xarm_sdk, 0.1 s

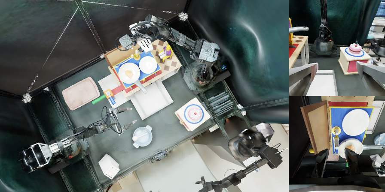R 251 -151 380, -4 32 -95, -100 -3 3, 38. L -26 31 254, -12 -99 -10, -99 11 10, 62. Camera -109 9 1459, 12 -7 -99, -48 -88 0
right.set_servo_cartesian([250.7, -151.2, 379.7, 178.3, 19.0, -88.6])
right.set_gripper_position(512)
left.set_servo_cartesian([-25.7, 31.2, 254.0, 135.6, -81.8, -52.5])
left.set_gripper_position(850)

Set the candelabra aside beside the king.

right.set_servo_cartesian([250.5, -145.7, 386.8, 179.3, 19.6, -88.3])
right.set_gripper_position(497)
left.set_servo_cartesian([-25.8, 31.1, 254.1, 135.3, -81.8, -52.1])
